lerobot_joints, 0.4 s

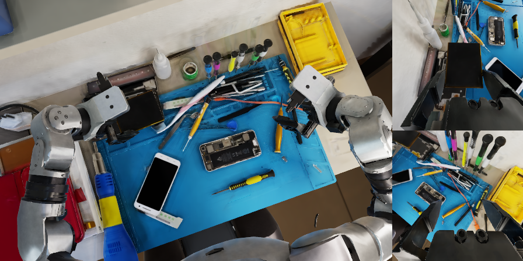R joints -9 -58 -20 -29 26 77 53, 251 -231 117, 48 37 -79, 56 -82 -5, 78. L joints -61 44 -41 23 -16 24 -72, 330 69 85, 3 -64 -77, -100 -6 2, 67. Camera 131 -5 867, 16 -6 -99, -32 -95 0
{"right_j1.pos": -8.6, "right_j2.pos": -57.9, "right_j3.pos": -19.6, "right_j4.pos": -28.6, "right_j5.pos": 26.2, "right_j6.pos": 77.4, "right_j7.pos": 52.5, "right_grip.pos": 96, "left_j1.pos": -60.6, "left_j2.pos": 44.0, "left_j3.pos": -41.2, "left_j4.pos": 22.9, "left_j5.pos": -15.7, "left_j6.pos": 24.5, "left_j7.pos": -71.9, "left_grip.pos": 82}

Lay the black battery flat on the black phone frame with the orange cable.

{"right_j1.pos": -12.8, "right_j2.pos": -52.0, "right_j3.pos": -19.1, "right_j4.pos": -25.5, "right_j5.pos": 22.8, "right_j6.pos": 86.2, "right_j7.pos": 43.6, "right_grip.pos": 96, "left_j1.pos": -62.2, "left_j2.pos": 41.1, "left_j3.pos": -41.8, "left_j4.pos": 33.3, "left_j5.pos": -13.7, "left_j6.pos": 16.7, "left_j7.pos": -72.9, "left_grip.pos": 68}
